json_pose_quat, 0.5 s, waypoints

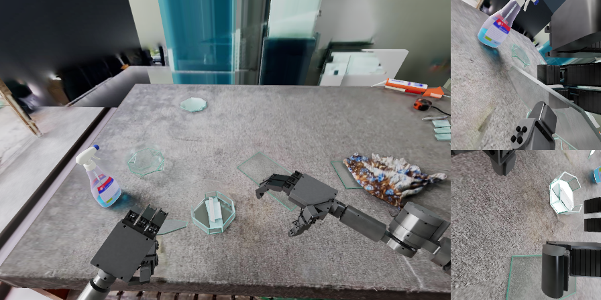R 408 -173 130, -8 37 -93, -94 -34 -5, 122, tips -60 -28 152, -100 -166 147, -77 -187 143, -6 -90 65. L 353 208 156, 61 -2 -79, 78 -12 61, 0, tips -59 100 109, -55 108 108, -23 105 98, -11 105 32. Base. Camera 58 1 730, 72 0 -69, 0 -100 -1
{"right": {"position": [0.408, -0.173, 0.130], "rotation": [0.130, -0.806, 0.561, 0.139], "gripper": 0.122, "thumb": [-0.060, -0.028, 0.152], "index": [-0.100, -0.166, 0.147], "middle": [-0.077, -0.187, 0.143], "ring": [-0.006, -0.090, 0.065]}, "left": {"position": [0.353, 0.208, 0.156], "rotation": [0.222, 0.712, 0.623, 0.236], "gripper": 0.000, "thumb": [-0.059, 0.100, 0.109], "index": [-0.055, 0.108, 0.108], "middle": [-0.023, 0.105, 0.098], "ring": [-0.011, 0.105, 0.032]}, "base": [0.000, 0.000, 0.000]}

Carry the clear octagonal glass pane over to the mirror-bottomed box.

{"right": {"rotation": [0.130, -0.806, 0.561, 0.138], "gripper": 0.124, "middle": [-0.076, -0.187, 0.143]}, "left": {"position": [0.444, 0.103, 0.177], "rotation": [0.261, 0.819, 0.475, 0.188], "thumb": [-0.060, 0.100, 0.109], "index": [-0.055, 0.109, 0.109]}}
